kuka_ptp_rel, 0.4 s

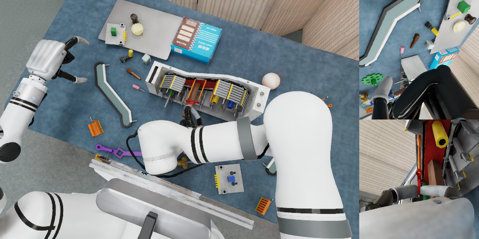R joints 104 -104 36 -92 67 83 71, 340 26 135, 92 34 -21, -2 -49 -87, 2, tips 4 103 111, -7 111 141, -14 81 85, -30 80 74, -46 82 66. L joints -8 -69 -3 -99 79 84 8, 346 371 188, 45 -56 -69, 88 16 45, 95, tips 12 70 143, 24 157 146, 22 86 74, 40 82 70, 57 84 62. Camera 138 -5 751, 24 8 -97, 33 -94 1

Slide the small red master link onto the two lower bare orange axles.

R: PTP_REL {A1 -0.51, A2 0.34, A3 -0.03, A4 0.77, A5 -0.04, A6 -0.47, A7 -1.32}
R: GRIP(0.0)
